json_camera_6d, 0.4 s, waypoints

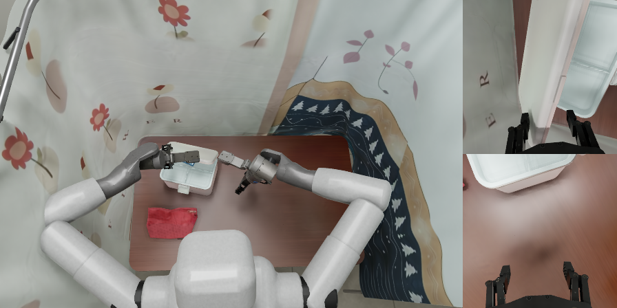R 43 111 1228, -23 26 94, 47 -81 34, 71. L -235 9 1205, 7 -4 100, 7 100 3, 53. Camera 1355, 1 -38 -92
{"right": {"position": [0.043, 0.111, 1.228], "rotation": [-0.850, -0.523, -0.068, 0.473, -0.812, 0.341], "gripper": 0.071}, "left": {"position": [-0.235, 0.009, 1.205], "rotation": [0.995, -0.067, -0.068, 0.069, 0.997, 0.032], "gripper": 0.053}}

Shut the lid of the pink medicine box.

{"right": {"position": [0.043, 0.111, 1.228], "rotation": [-0.850, -0.523, -0.069, 0.472, -0.812, 0.342], "gripper": 0.072}, "left": {"position": [-0.246, 0.089, 1.253], "rotation": [0.995, -0.056, -0.085, 0.062, 0.995, 0.072], "gripper": 0.054}}
